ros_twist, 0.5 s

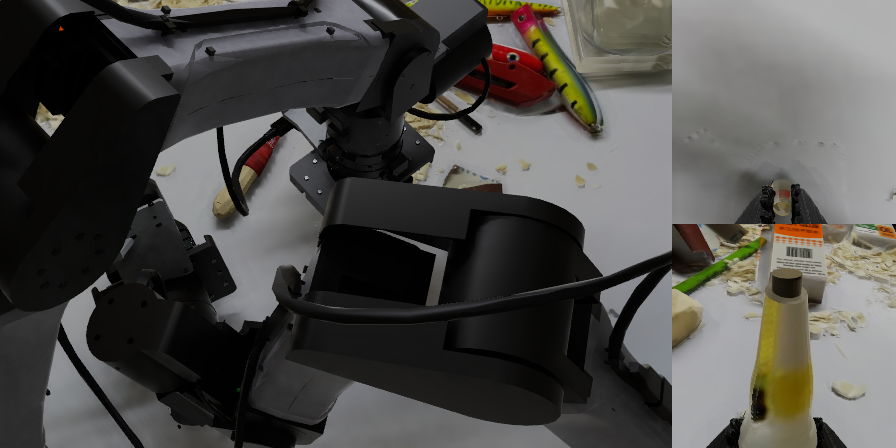R 239 164 32, 88 39 -27, 42 -90 9, 25. L 253 -24 20, 0 1 -100, 64 -77 -1, 9. Camera -112 -1 739, 44 0 -90, -1 -100 0

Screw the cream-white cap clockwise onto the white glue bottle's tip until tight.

right_twist: {linear: {x: 0.000, y: -0.001, z: 0.000}, angular: {x: 0.00, y: 0.00, z: 0.00}}
right_gripper: {position: 0.015}
left_twist: {linear: {x: 0.000, y: 0.000, z: 0.000}, angular: {x: 0.00, y: 0.00, z: 0.00}}
left_gripper: {position: 0.006}
